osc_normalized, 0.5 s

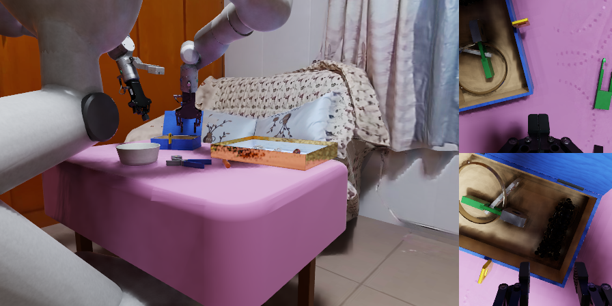R 450 -40 78, 26 18 -95, 47 -88 -5, 37. L 408 106 113, 0 -35 -94, -99 12 -5, 0. Camera -518 -566 180, 92 35 -17, 36 -93 -1

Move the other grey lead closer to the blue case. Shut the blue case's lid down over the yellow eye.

[-0.115, -0.044, -0.016, 0.026, -0.006, 0.368, -0.10, 0.368, -0.029, 0.236, -0.316, 0.008, 0.128, 1.00]
